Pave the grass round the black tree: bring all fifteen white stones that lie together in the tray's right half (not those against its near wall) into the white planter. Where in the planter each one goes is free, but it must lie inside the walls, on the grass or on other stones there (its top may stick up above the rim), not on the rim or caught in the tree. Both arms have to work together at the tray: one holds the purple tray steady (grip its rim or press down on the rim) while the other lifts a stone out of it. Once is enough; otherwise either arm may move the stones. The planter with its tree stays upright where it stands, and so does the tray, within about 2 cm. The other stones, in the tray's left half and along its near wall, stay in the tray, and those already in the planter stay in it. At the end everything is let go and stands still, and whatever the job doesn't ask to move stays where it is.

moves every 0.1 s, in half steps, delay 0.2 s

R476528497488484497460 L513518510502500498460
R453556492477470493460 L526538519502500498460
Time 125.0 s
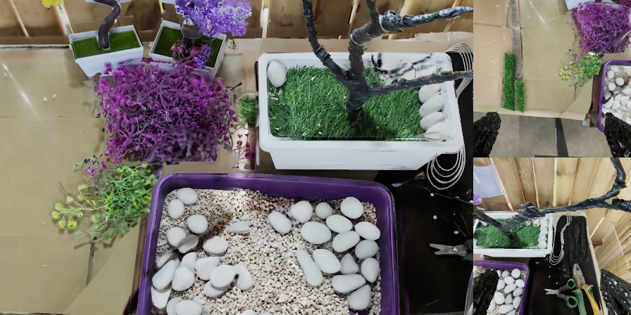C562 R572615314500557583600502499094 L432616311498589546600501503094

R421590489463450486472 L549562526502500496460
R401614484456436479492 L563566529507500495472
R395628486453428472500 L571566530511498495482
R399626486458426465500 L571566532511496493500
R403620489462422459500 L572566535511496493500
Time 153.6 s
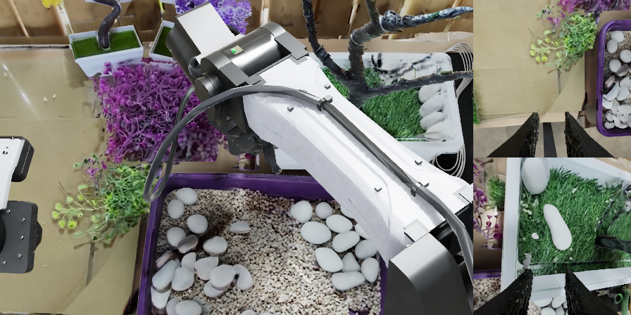C562 R519660344531587539593463508032 L445653306512592536599490492026

R530576361432408530500
R543592386436418527500
R531590425455442523500
R514580453470464519500
R492542485488478517500
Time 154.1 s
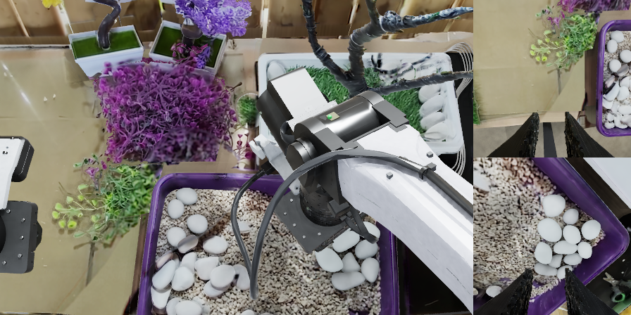C562 R530673314509599506579489560032 L445653306512592536599490492026

R482520498496488516500
R482508500497494512500
R487504494495496511500
R489504493493498509500
R489504491493498509500
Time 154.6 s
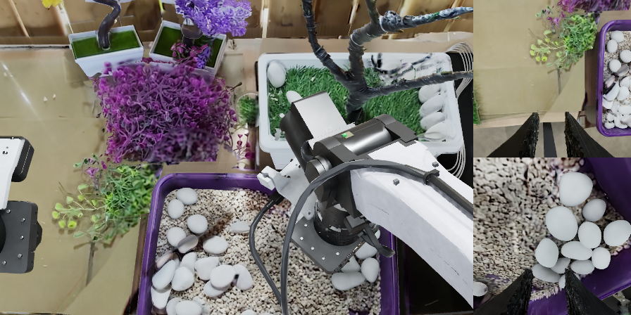C562 R531680312505600501572495569032 L445653306512592536599490492026

R491502491493500507500
R495502493495500505500
R496502496
hold
hold
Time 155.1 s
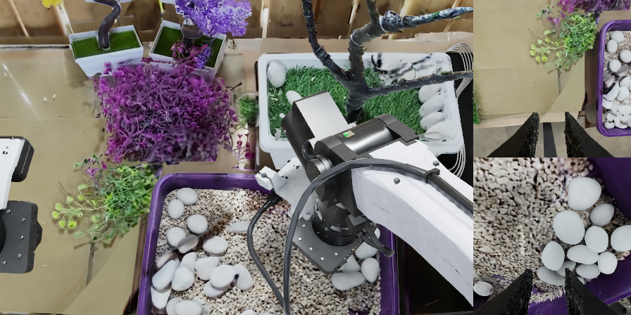C562 R530680311501600499571500570032 L445653306512592536599490492026

hold
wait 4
R501530506502500500500
R500558514506500501500
R501568510
R501556510504500500500
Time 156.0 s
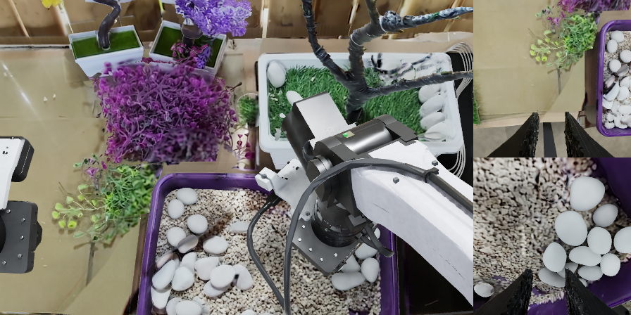C562 R530682311501600498571501570032 L445653306512592536599490492026

R499530512
R500528504502500500500
R500528504
R500528504
R500528504
R500528504
R500528504
R500528504
R500528504
R500528504
R500508502
R500488502
R500466502
R499444508
R497444508
R497452508
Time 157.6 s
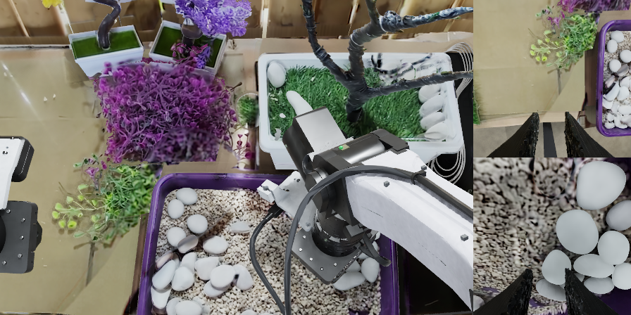C562 R531687310502600496572501570032 L444653306512592536599490492026

R500464502
R502468502
R499468506506500503500
R499468508508500503500
R497472508508500503500
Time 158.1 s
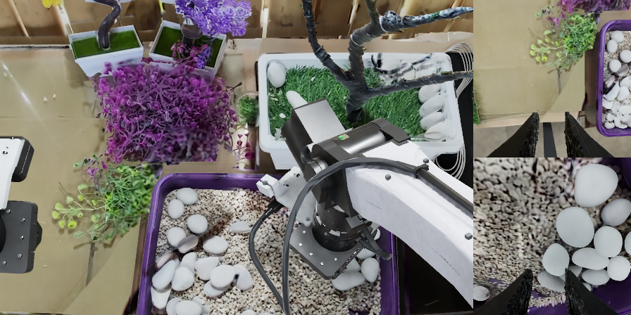C562 R531684310502600495572502570032 L444653306512592536599490492026

R497482506
R500494504
hold
hold
hold
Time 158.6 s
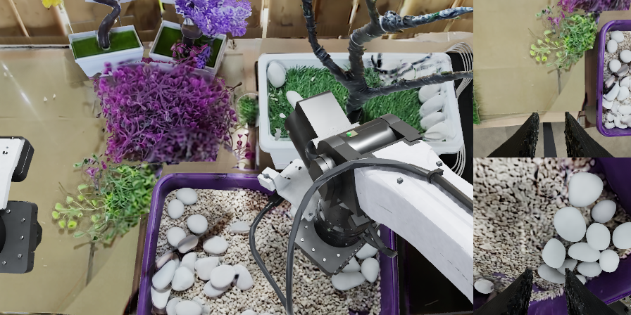C562 R530680311501600498572501570032 L444653306512592536599490492026

R497532510504500500500
R493564521508500503500
R496574514504500500500
R500580500
R503560494496500498500
R503542494
R500532498
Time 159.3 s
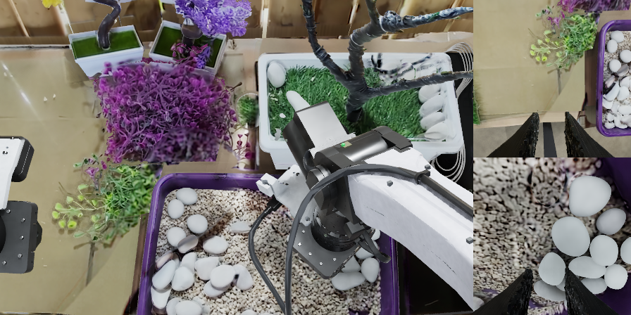C562 R530686311500600499572500570032 L444653306512592536599490492026

R502530496
R503530494
R503530492
R503530492
R503526492
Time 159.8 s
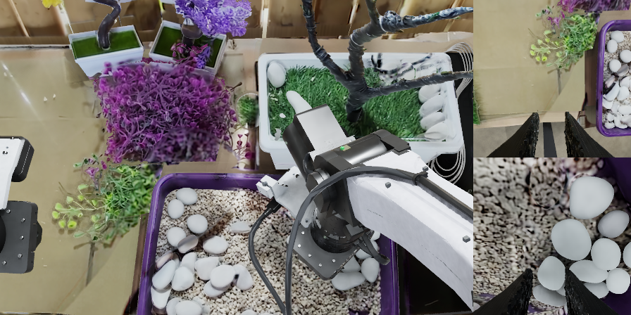C562 R530687312500600500572500570032 L444653306512592536599490492026

R500516498
R498506502
hold
hold
hold
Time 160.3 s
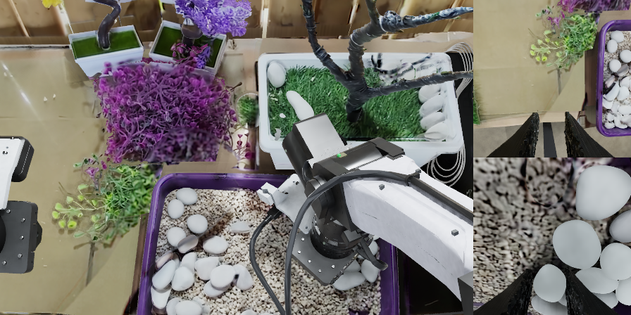C562 R531691311501600499572500570032 L444653306512592536599490492026

hold
R500500498498500500468
R500500498498500500468
R500500498498500500474
R500500498498500500474
